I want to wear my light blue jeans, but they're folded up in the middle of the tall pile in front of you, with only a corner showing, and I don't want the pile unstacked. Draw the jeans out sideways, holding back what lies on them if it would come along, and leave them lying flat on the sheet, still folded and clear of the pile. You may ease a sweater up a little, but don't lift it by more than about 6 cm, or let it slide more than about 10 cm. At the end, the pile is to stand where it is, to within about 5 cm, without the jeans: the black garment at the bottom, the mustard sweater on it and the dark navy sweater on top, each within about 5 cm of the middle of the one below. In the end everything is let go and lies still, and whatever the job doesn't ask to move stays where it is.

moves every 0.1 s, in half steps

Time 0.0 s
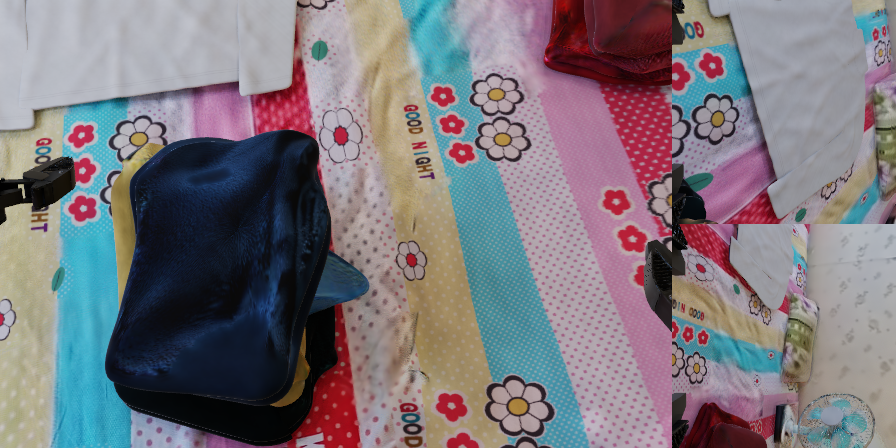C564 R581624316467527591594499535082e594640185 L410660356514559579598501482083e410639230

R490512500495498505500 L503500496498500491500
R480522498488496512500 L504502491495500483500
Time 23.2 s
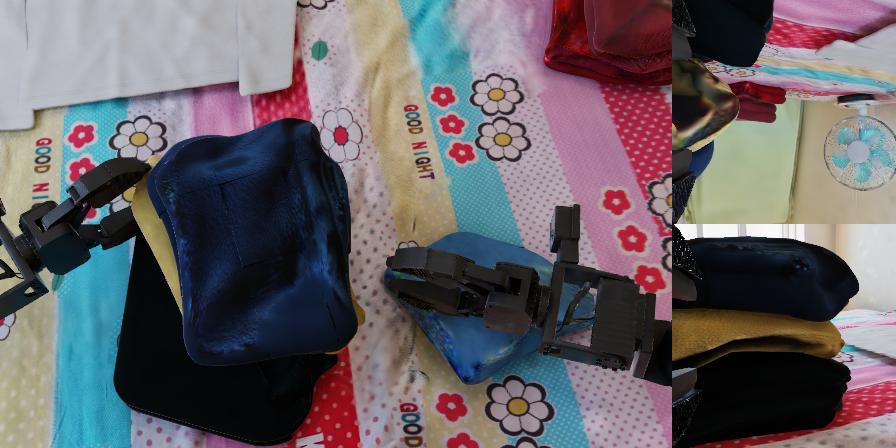C564 R517673320406517530516599494052e606638233 L445673352578509562506400506062e410628250

R486502499
R486504499e485510503
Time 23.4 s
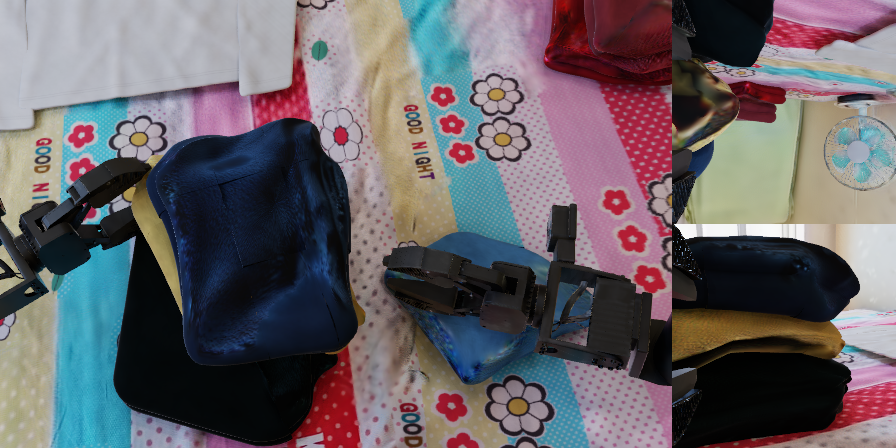C564 R516673320406517530516599495052e606639234 L445673352578509562506400506062e410628250

R484504499
R487502502
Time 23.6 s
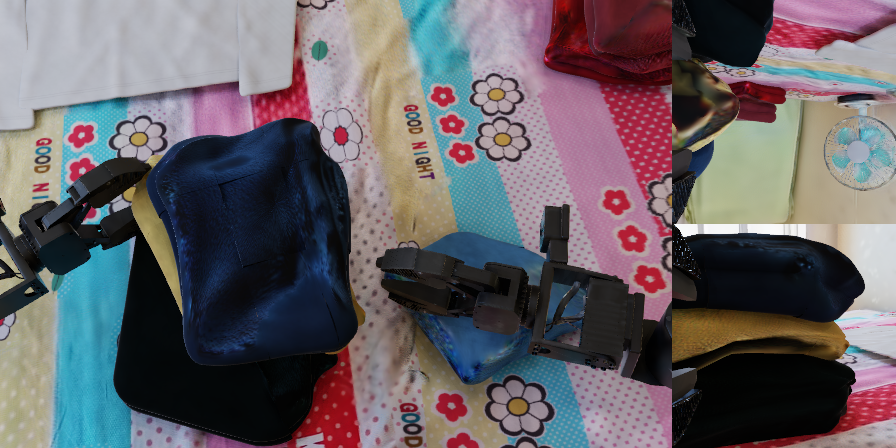C564 R514673320406517530516599495052e604640234 L445673352578509562506400506062e410628250

R491504502
R496504501
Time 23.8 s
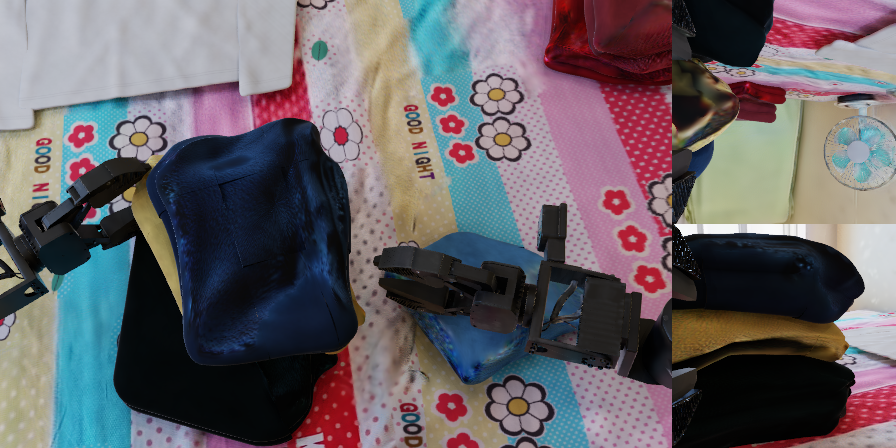C564 R514673320406517530516599495052e604640234 L445673352578509562506400506062e410628250

R498504500
R498504498
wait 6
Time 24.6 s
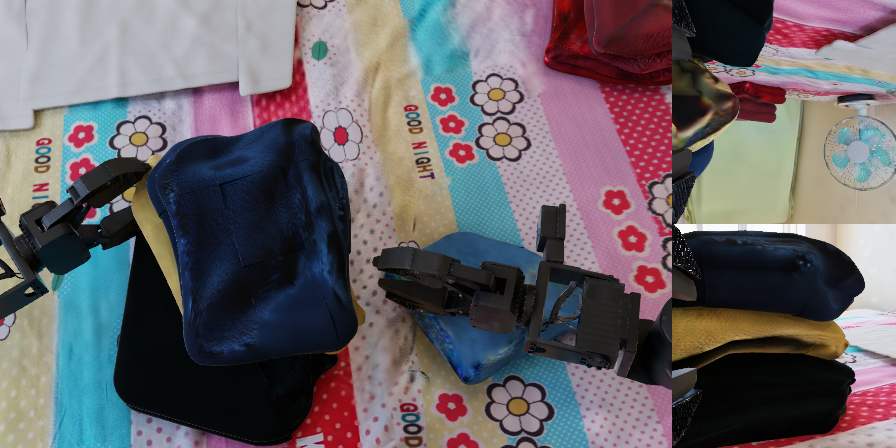C564 R513674320406517530516599495052e604640234 L445673352578509562506400506062e410628250

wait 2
R485486503503494507500
R470470508505490515500
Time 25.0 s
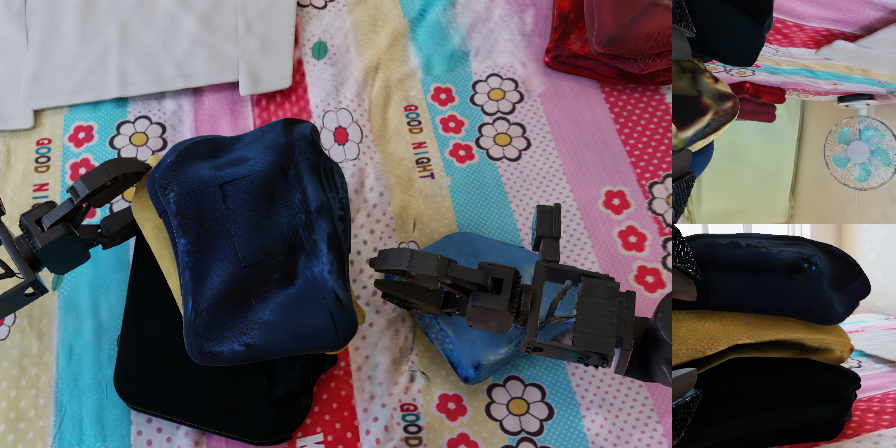C564 R511672320405513528513599496052e602641235 L445673352578509562506400506062e410628250

R463470513504494511500
R463480511
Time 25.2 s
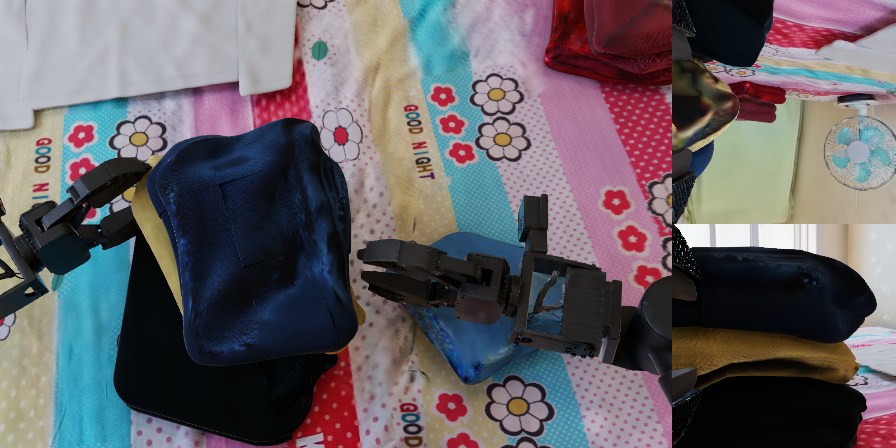C564 R507670321404511526510599497052e600641238 L445673352578509562506400506062e410628250

R462488505
R463490501
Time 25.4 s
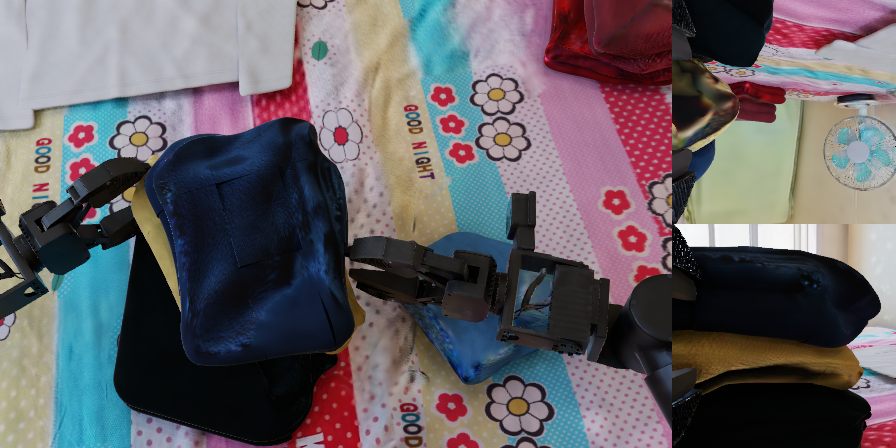C564 R504669322404511526510599497052e598642238 L445673352578509562507400506062e410628250

R463494493
R464496487
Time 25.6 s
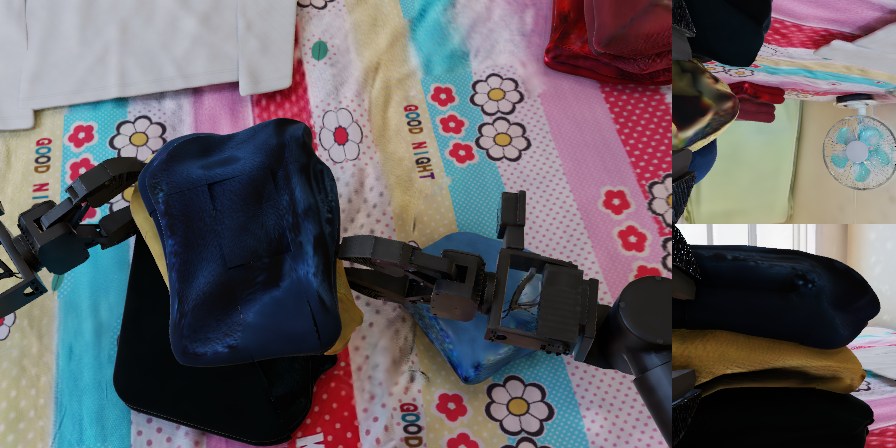C564 R501669322404511527511599498052e597643238 L445673352578509562507400506062e410628250

R466496475
R469496472 L504500499
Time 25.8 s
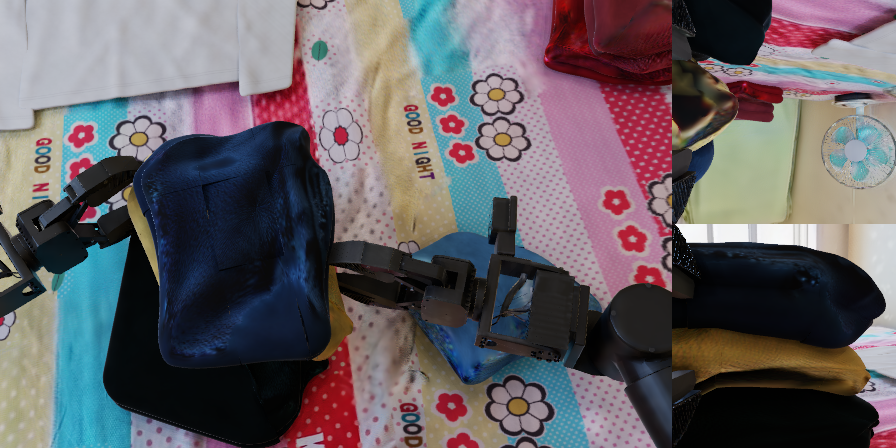C564 R498669320404511527511599498053e596644236 L444673353578509563507400506062e410628250

R478496477 L507502497
R483496480 L507502497
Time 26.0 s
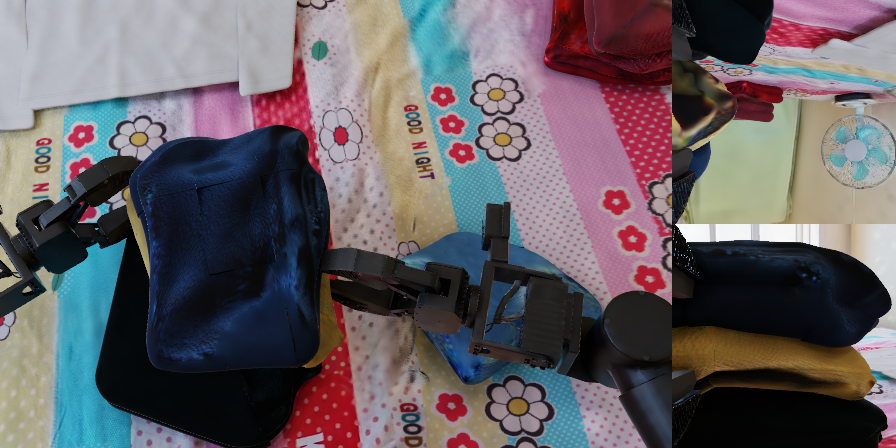C564 R496669318404511527510599498053e596645235 L444673353578509563507400506062e410628250

R485496483 L505502497
R485498483 L504502499
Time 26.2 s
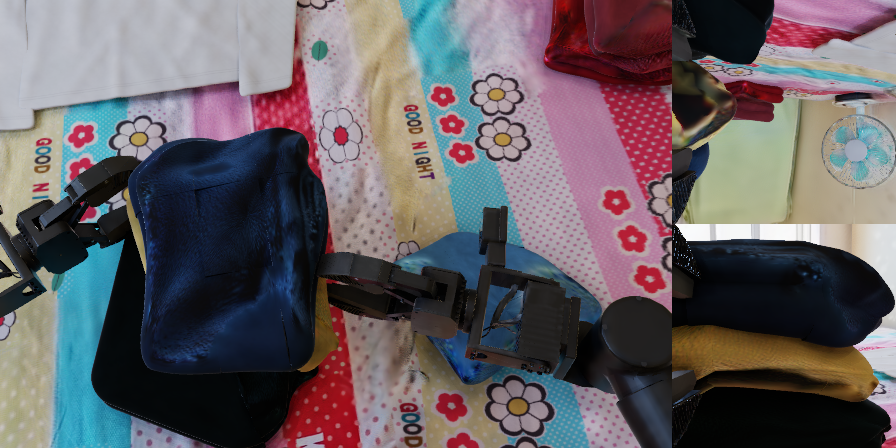C564 R495669317404511527511599498053e595645233 L444673353578509563507400506061e410628250

R487498483 L504502499
R487496483 L504502499
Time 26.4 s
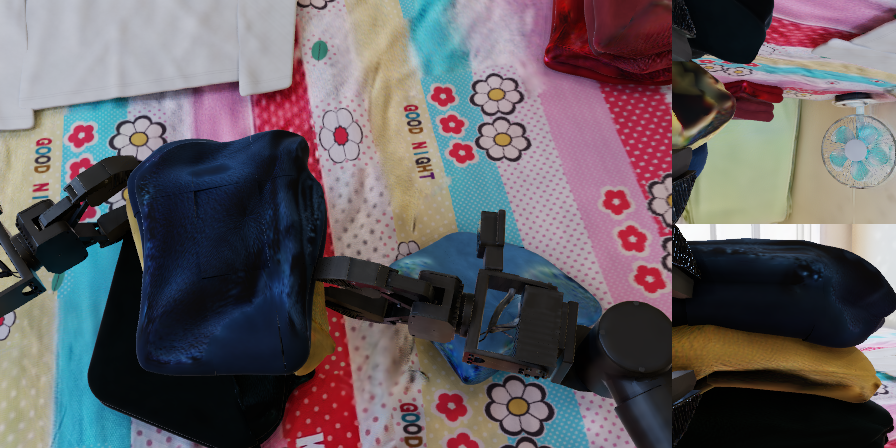C564 R494669315404511527511599498053e595645232 L444672353578509563506400506061e410628250

R487496483 L505504497
R489496486 L505504497
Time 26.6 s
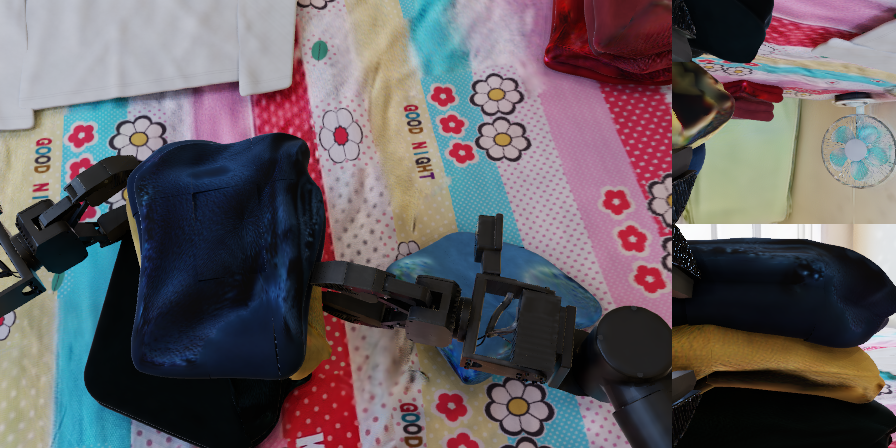C564 R494669314404511527511599497053e595646231 L444672353578508563506400506060e410628250

R492496490 L505504497
R493496495 L505504497
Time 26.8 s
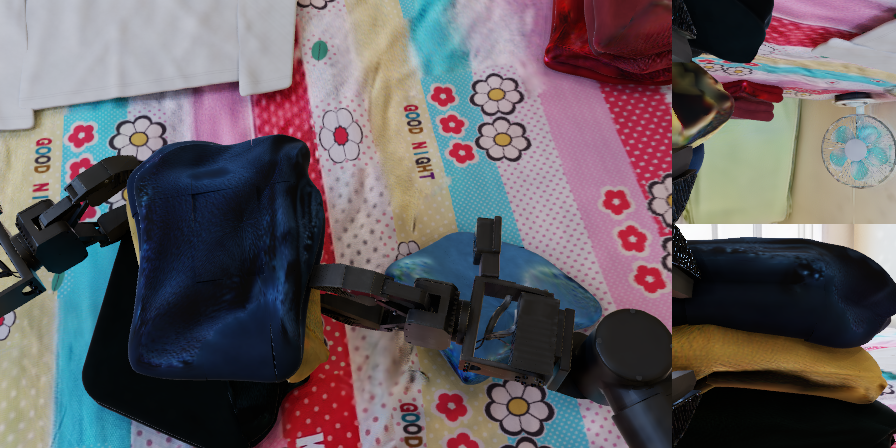C564 R493669314404511527511599497053e595646231 L444672353578508563506400506060e410628250

R494496497 L505504497
R494494497 L505504497
R494494497 L505504497
R494494497 L505504497
R496494497 L505504497
R496494497 L505504497
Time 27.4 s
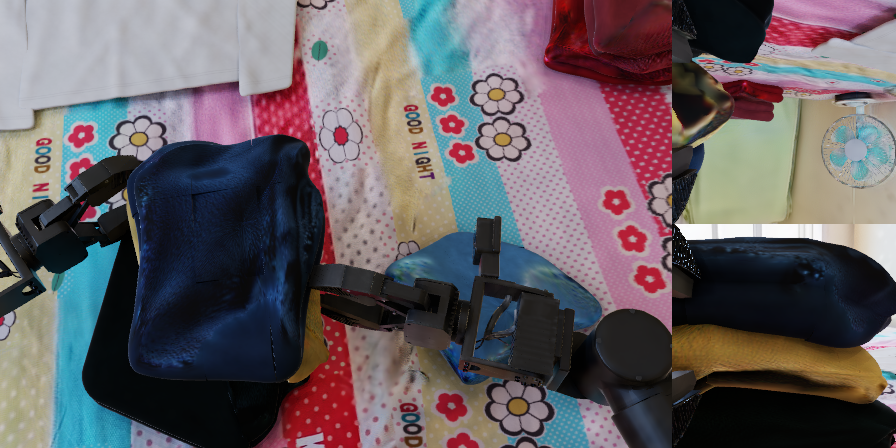C564 R493669314404511527511599497053e595646231 L444672353578508563506400506059e410628250

R494494497 L505502497500500502514
R494494497 L505500497500500502511
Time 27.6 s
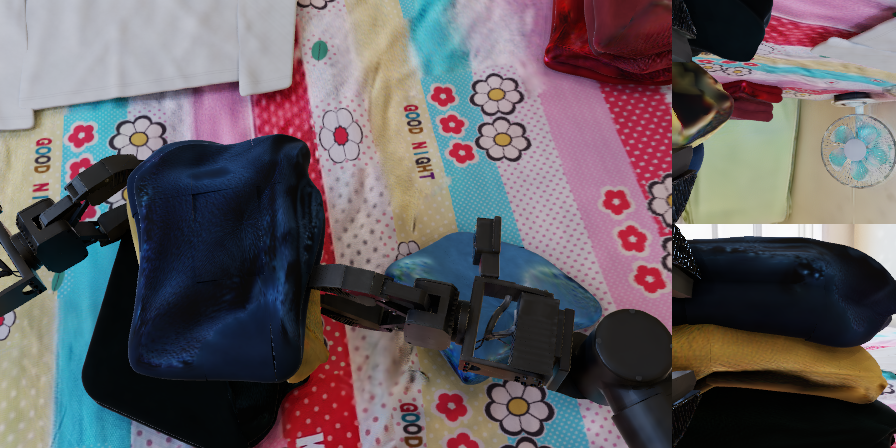C564 R493669313404511527511599497053e595646231 L445672353577509563507400505063e410628249

R496494497 L498502491500502500509
R496496497 L490504488
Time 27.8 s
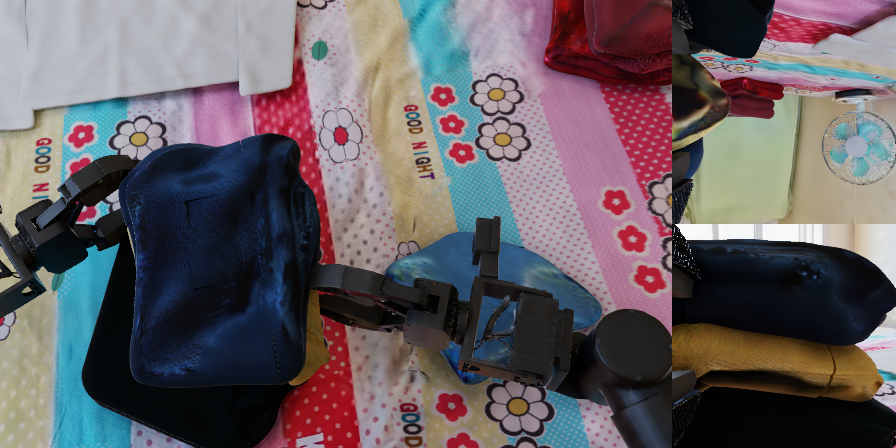C564 R493669313404511527511599498053e595646231 L444671352578508562506400505070e409628249

R496496499 L470506474
L456504463
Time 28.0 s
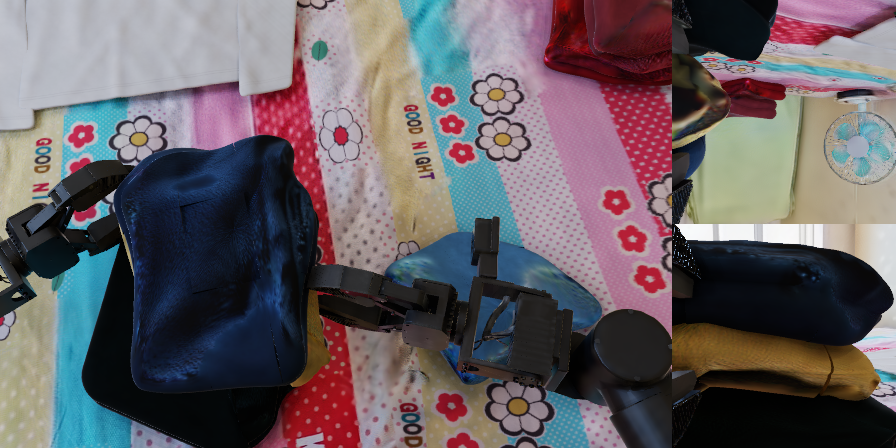C564 R493669313404511526510599497053e595646231 L441671349578508562506400505070e407628247

L446504455
L442500454
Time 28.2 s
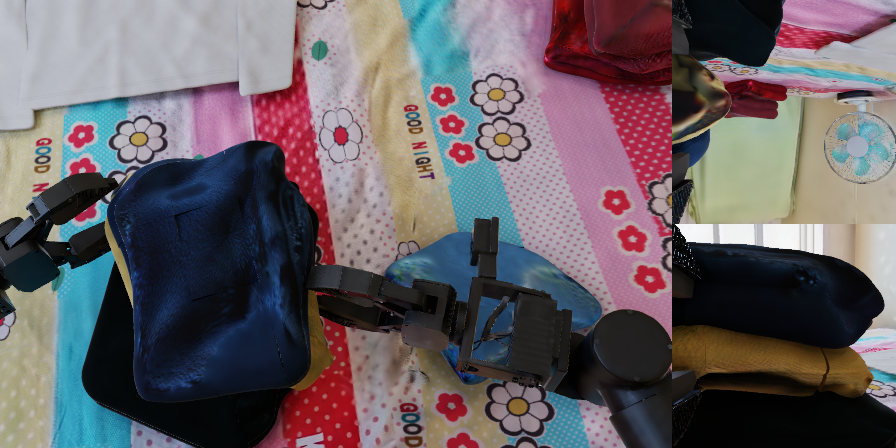C564 R493669313404510526510599497053e595646231 L436671345578508562506400505070e404628244

L459502470
L459512470492500509487
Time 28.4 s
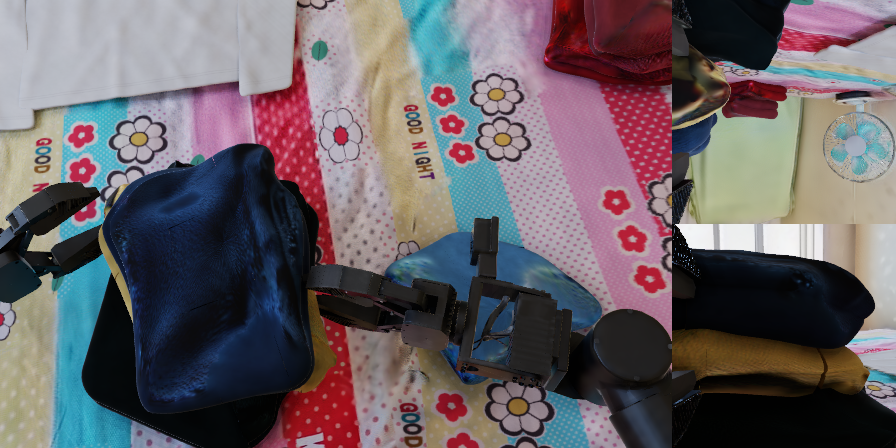C564 R493668313404510526510599497053e595646231 L432671342578509561507400506069e402627242

L451518458487502516487
L446520461488500518489
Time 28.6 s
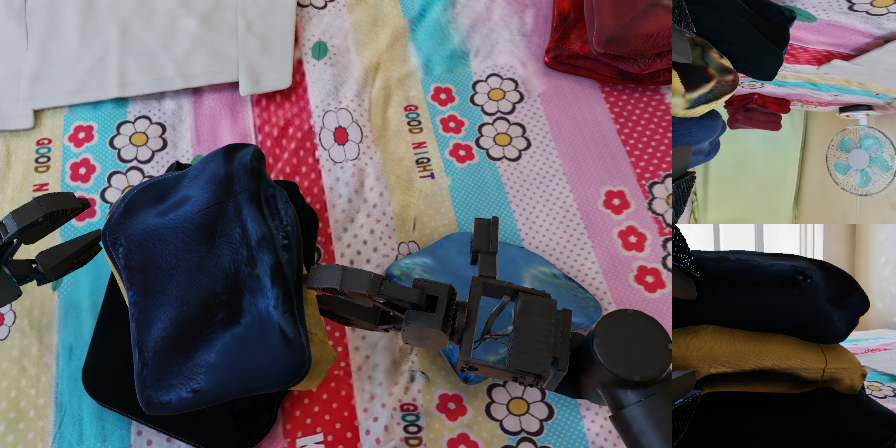C564 R493668313404510526510599498053e595646231 L428671338578515560512401509060e399626239

L451524460488500518480
L448532451486502520483
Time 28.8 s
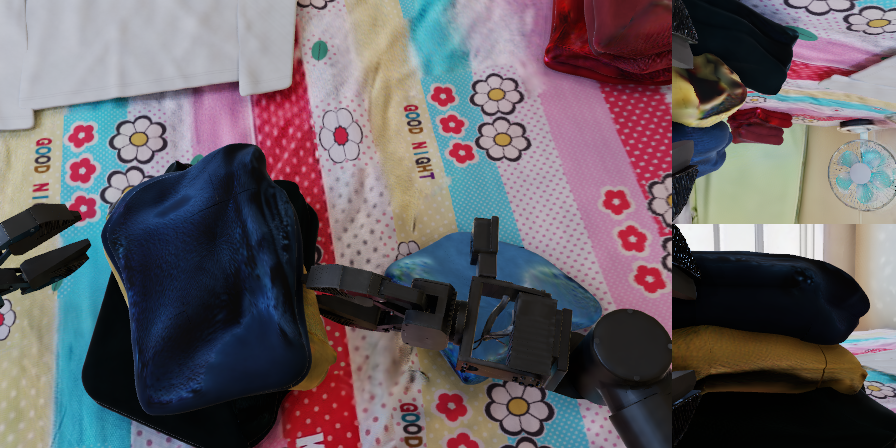C564 R493668313404510526510599498053e595646231 L424673333578521559517402513051e396625236

L443532448486502520488e462474464
L451538446486502522480e465476461
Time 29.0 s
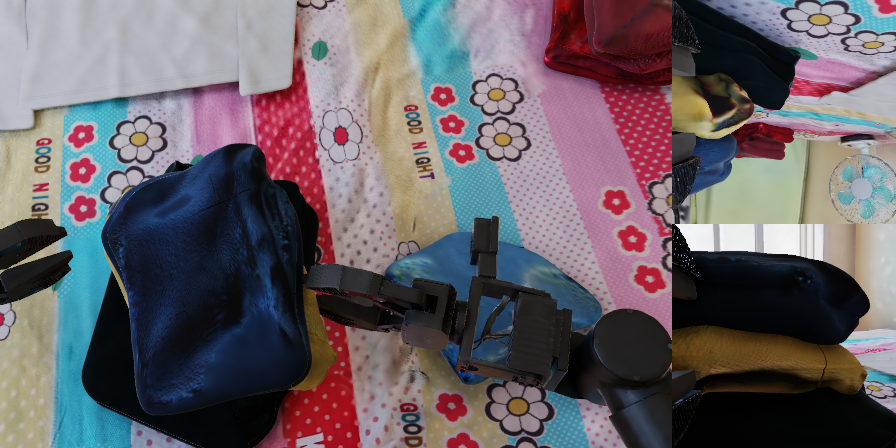C564 R493668313404510526510599498053e595646231 L418675329577528558523404516041e393623233

L459552437483502523484
L463552438484502521488
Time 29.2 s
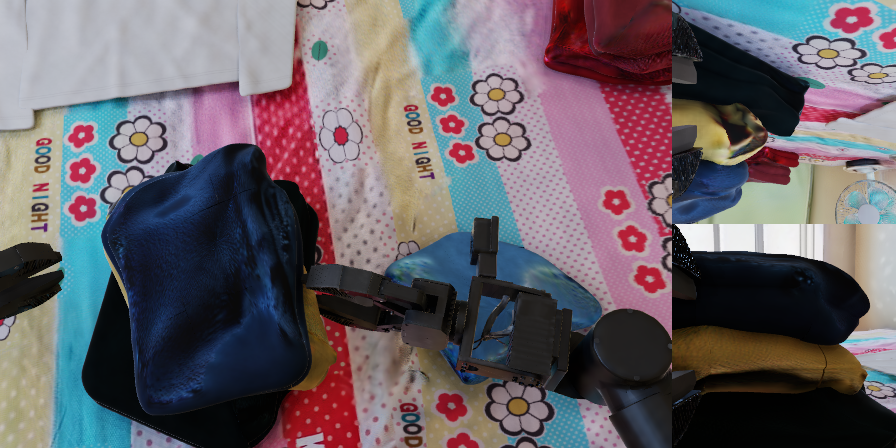C564 R493668313404510526510599498053e595646231 L415679323575537555530407521030e390622228

L473554442484502519480
L487558442484502519483
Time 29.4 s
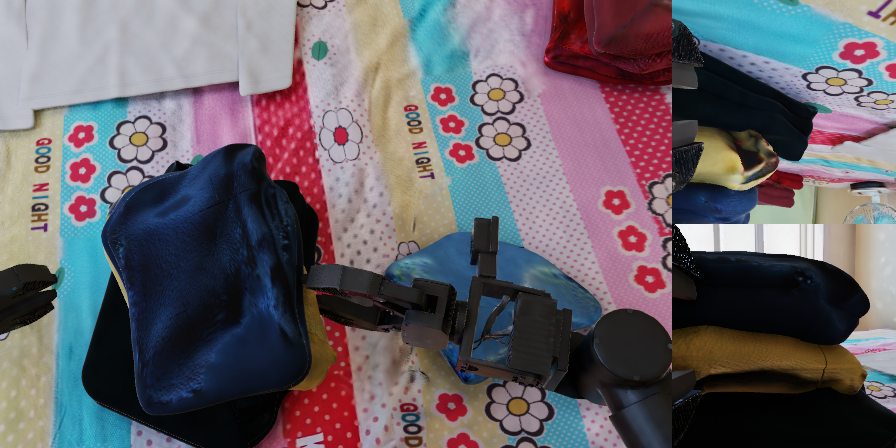C564 R493668313404510526510599498053e595646231 L414684317573544552536410526021e389622224

L495560442486502520488
L504560450488502518483e489496453
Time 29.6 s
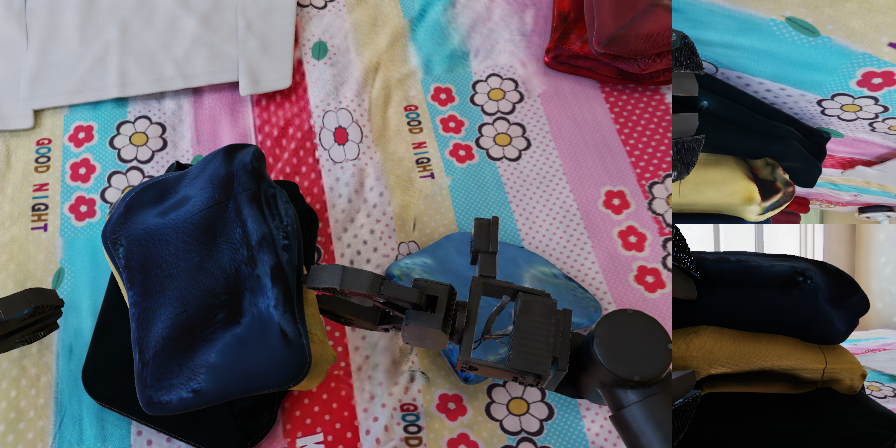C564 R493668313404510526510599498053e595646231 L414689313571550550541413528011e389622220

L515564454489502516486e492498458
L514558458487502514493
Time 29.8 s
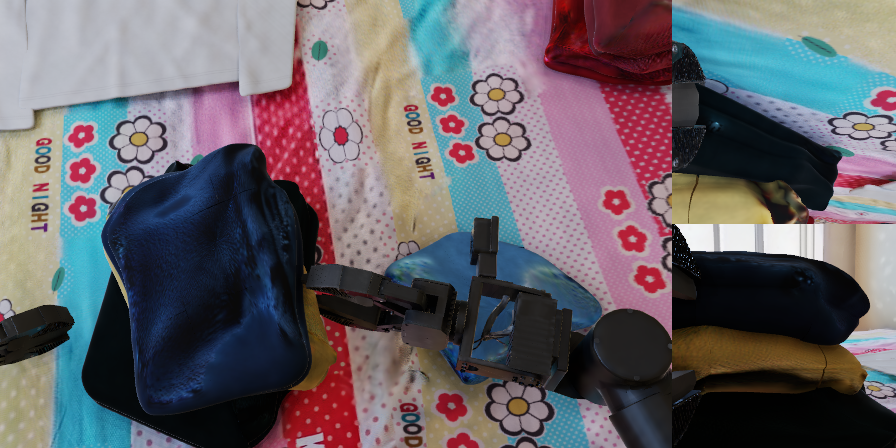C564 R493668313404510526510599498053e595646231 L416694309569555547545416531000e388622216

L523536474493500507500
L531518490
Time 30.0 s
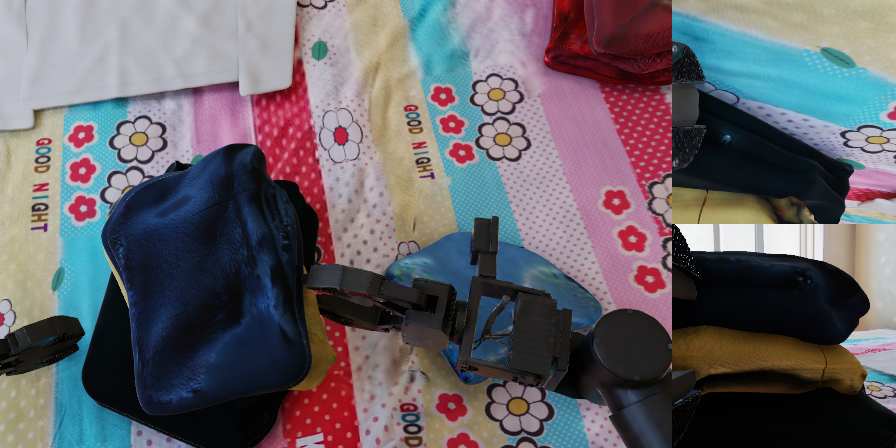C564 R493668313404510526510599498053e595646231 L418696307568557547546418532000e388623214

L520514492
R498500500 L516512493
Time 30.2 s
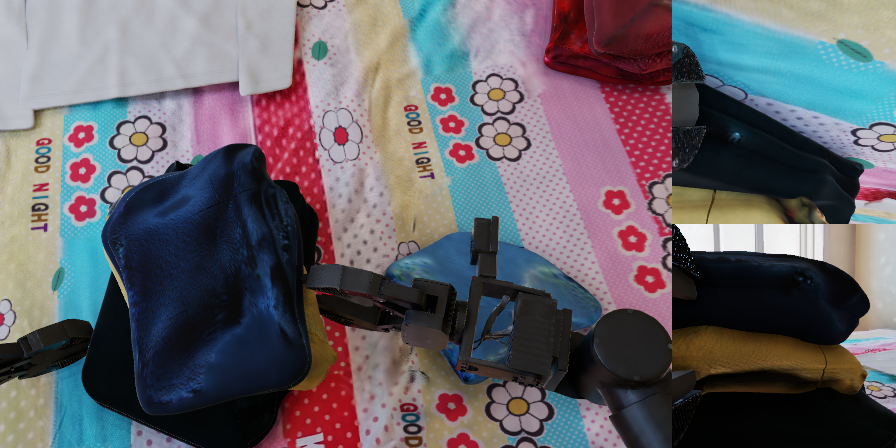C564 R493668313404510526510599498053e595646231 L422696306568556547546417532000e389624212

L517508497
R496500499 L515508495
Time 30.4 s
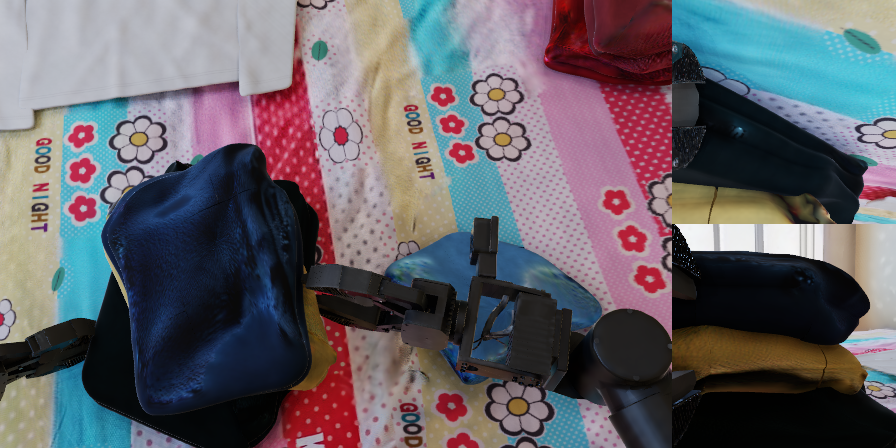C564 R492668313404510526510599497053e595646231 L424696307568556547546417532000e390625211

R494500499 L509510496
R494500499 L515510495
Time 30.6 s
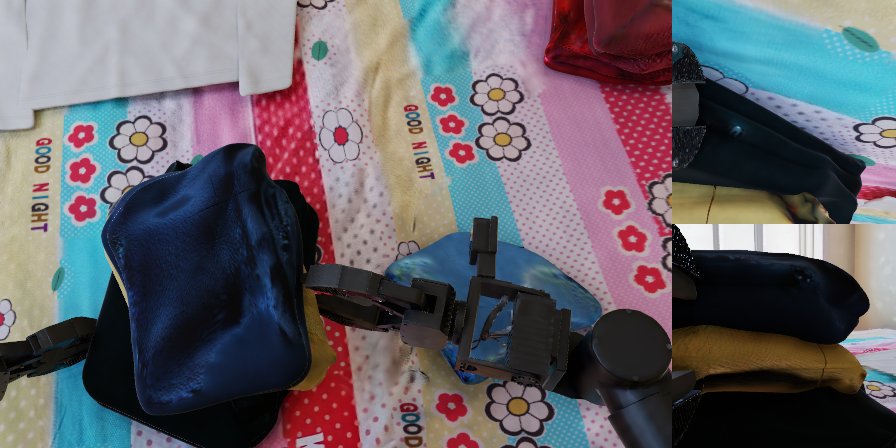C564 R492668313404510526510599497053e594646231 L424696307567557547546418532000e390625210

R492500498 L518510491
R494498497 L514512491
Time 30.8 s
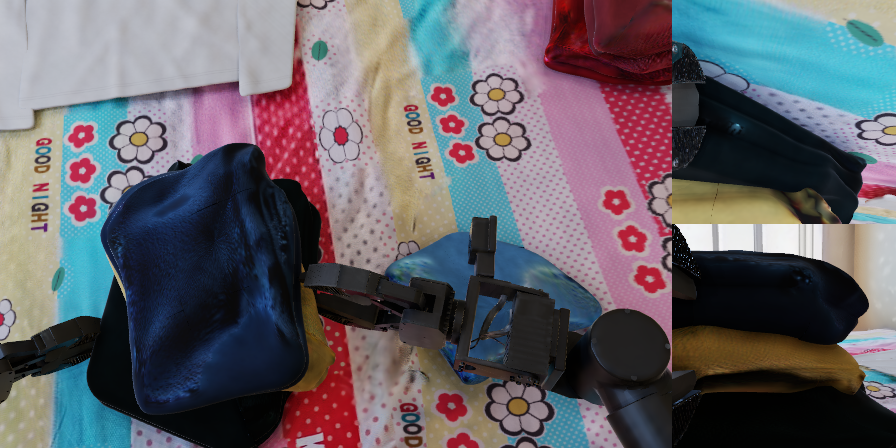C564 R492668313404510527510599498053e594646231 L426696307567556548546417532000e390625210

R494500497 L516512491
R493500497 L518514491
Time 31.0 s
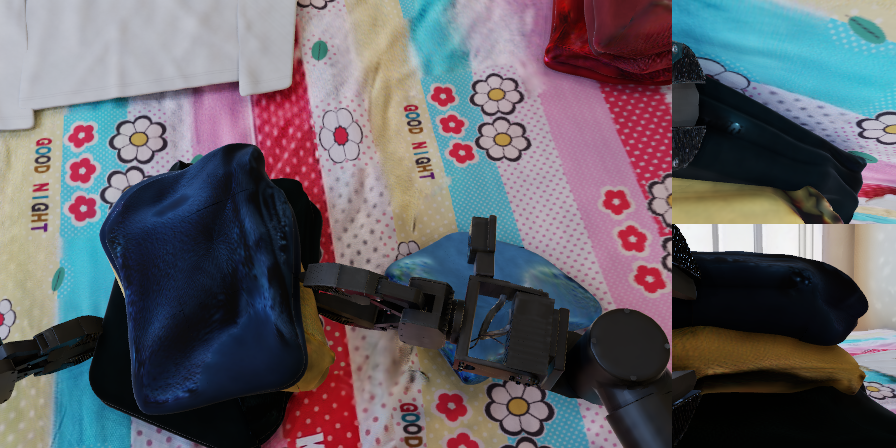C564 R492668314404510527510599498053e594646231 L427696307567557548547418532000e390626209

R493502495 L520514490
R493502495 L519514487
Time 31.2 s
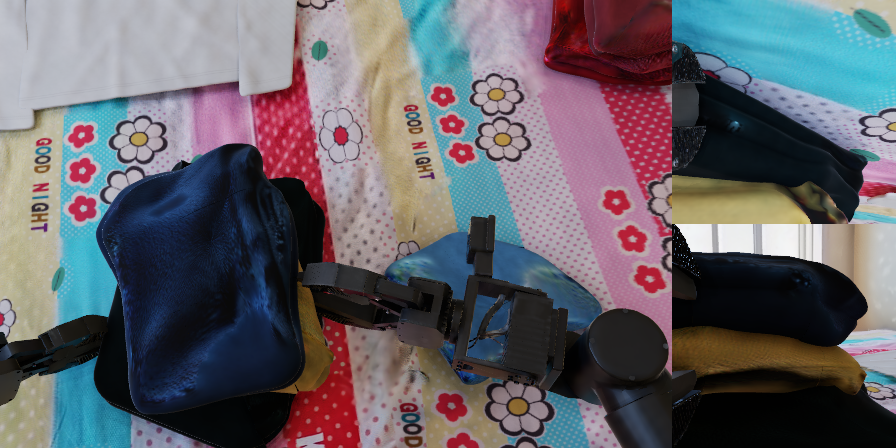C564 R491668314404510527510599498053e594646231 L428696307567556548546417532000e391626209

R495502495 L512514488
R495502495 L506514489
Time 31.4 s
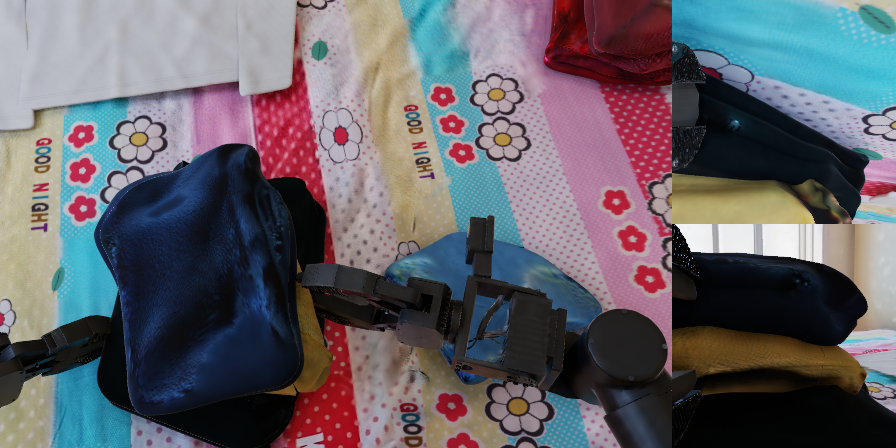C564 R491668313404510527510599498053e594646231 L429696307567556548546417532000e391626208

R497500495 L504514489
R496500497 L504514489
L504514489
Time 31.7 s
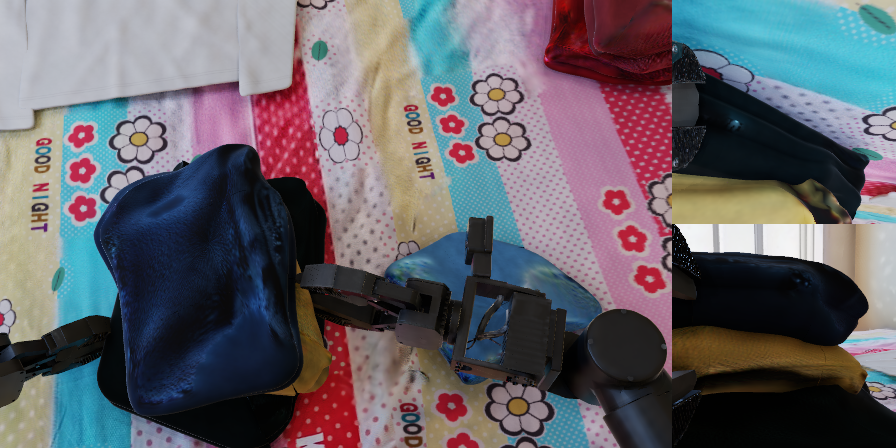C564 R491668313404510526510599498053e594646231 L429696307567556548546417532000e391626208

L504514489
L504514489
L504514489
R515498497 L494512487496502501514
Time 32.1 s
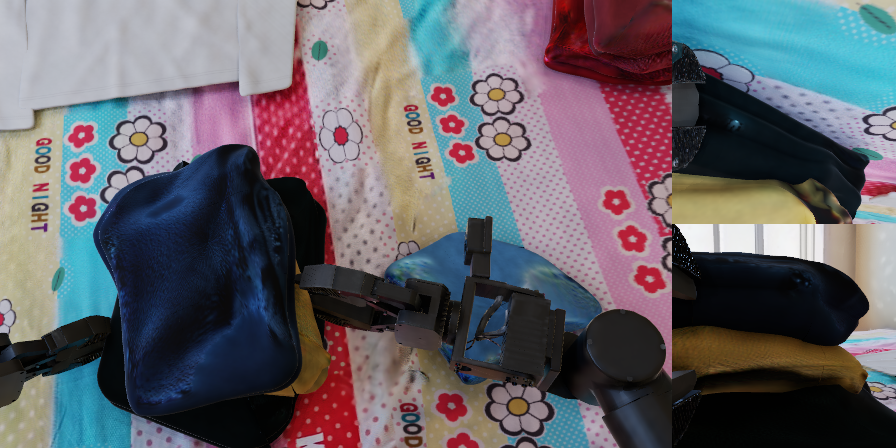C564 R491668313404510526510599498053e594646231 L429696307568556548546417532001e391626209

R528498493 L482512486496502501507
R550492485 L464504485497502504515
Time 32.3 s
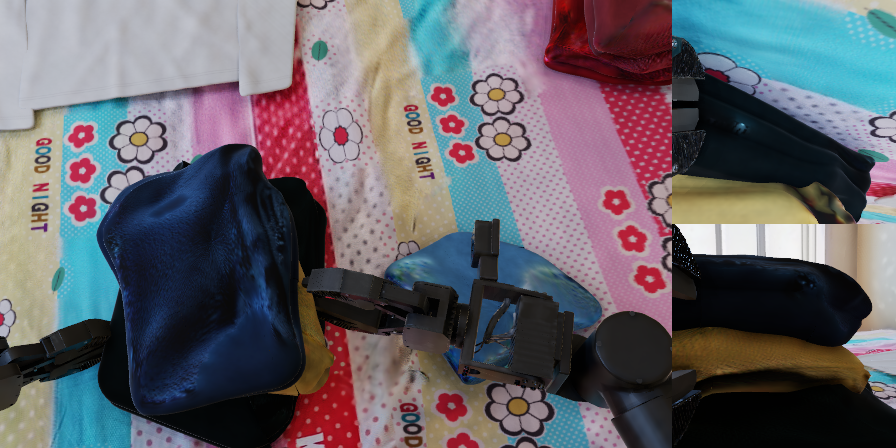C564 R493668312404510526510599497053e595646230 L429696306569555547545417532006e391626209

R565486482 L445496487499500506511
R554490486 L451496490499498506509
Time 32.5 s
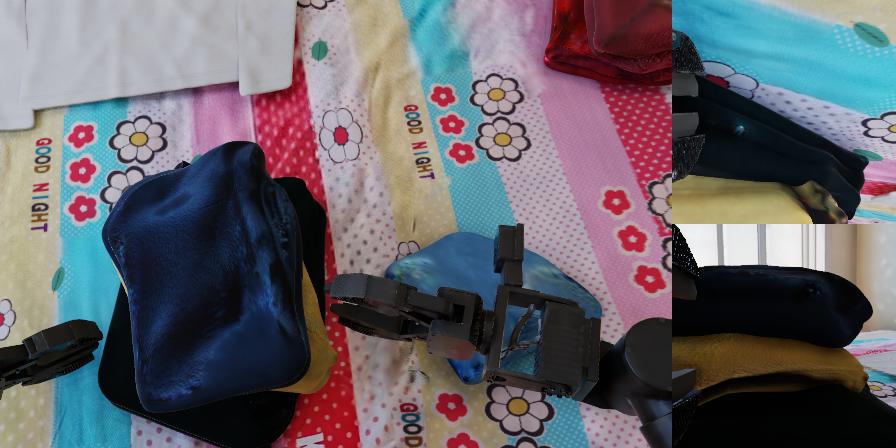C564 R500666309404510526510599497053e600644227 L424694305569556547546417532014e389623209

R547486481 L455494489497498504519
R546480472 L460490486497498504516
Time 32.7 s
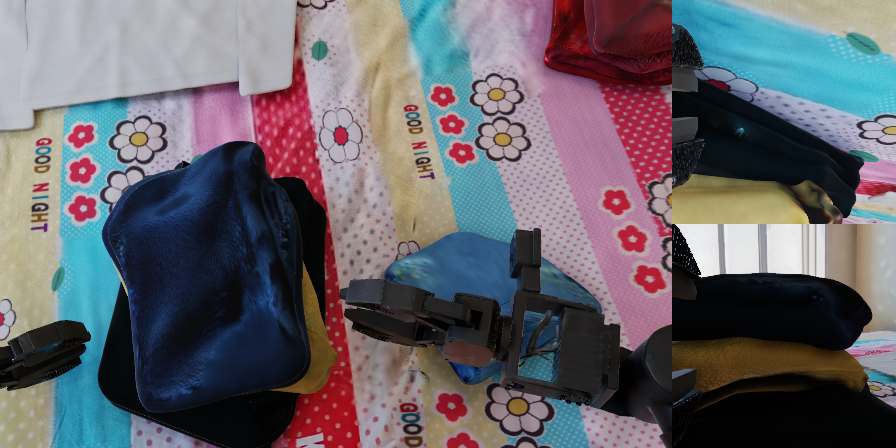C564 R504665307404510526510600497053e604642225 L421692304569556546546417532024e387622209

R543482476 L459488490499498504512
R534484480 L467490490499500504505
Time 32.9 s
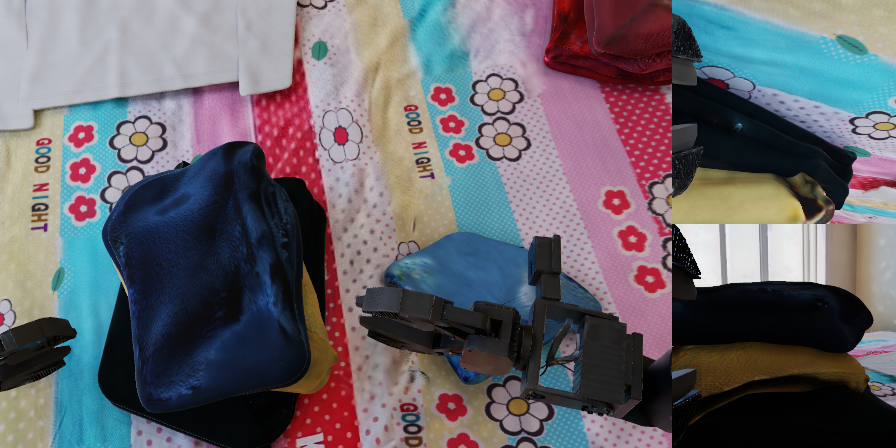C564 R508663304404510526510599497053e607640222 L418690303569555547546417532031e386620208

R525490489 L473500491
R520492492 L477500493497498504510
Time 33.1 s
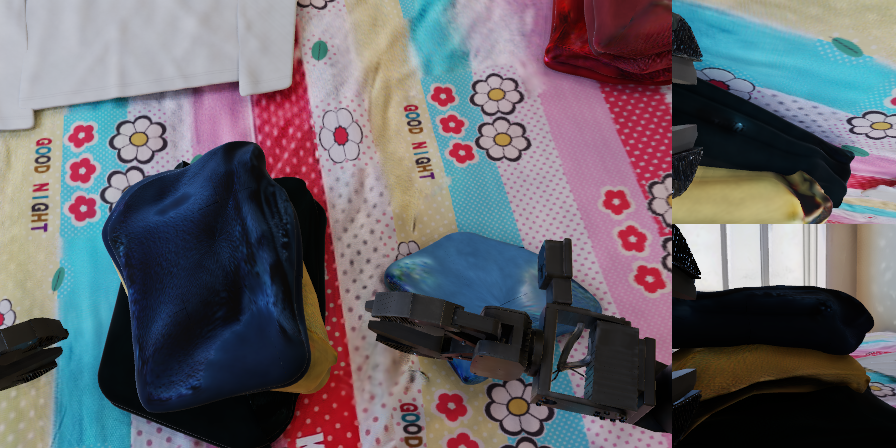C564 R510662303404510526510599497053e608639220 L417689303569556547546417531031e385619208

R516490489 L481500492497498504510
R516492491 L481498494497498504507
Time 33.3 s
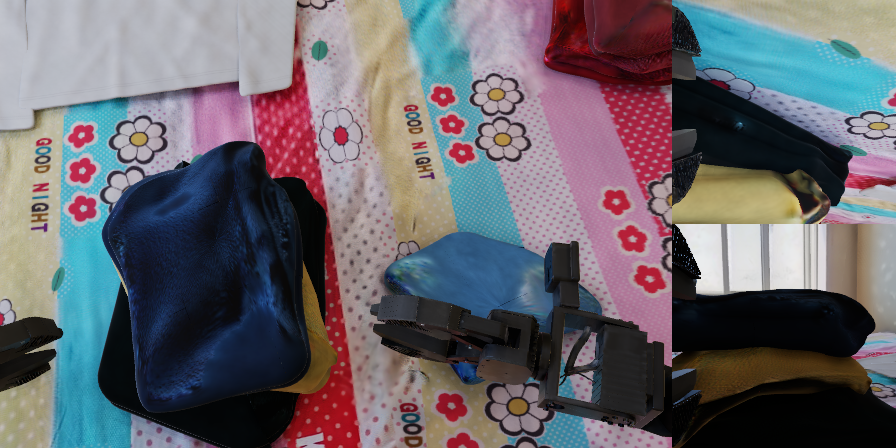C564 R511661302404510526510599497053e609638219 L415688302569556547546417532039e385618208

R514494492 L483500493
R513492494 L483502495
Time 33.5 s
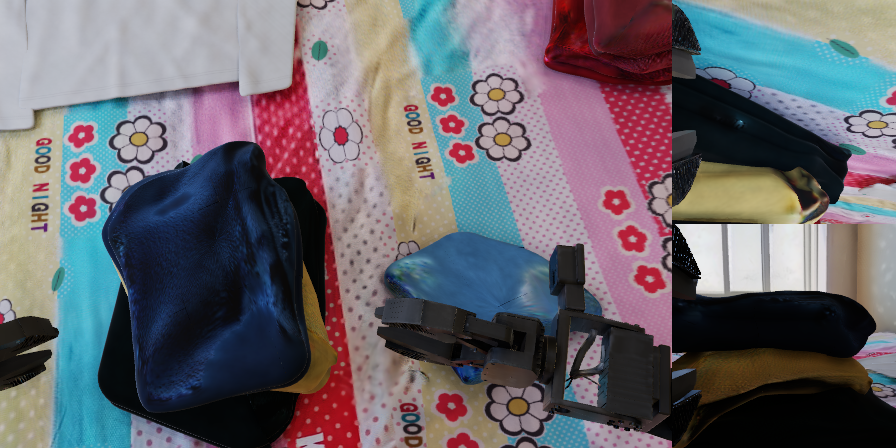C564 R512660301404510526510599497053e610637218 L415687302568556547546417532040e385617208

R513492494 L483502495
R513494494 L485500495
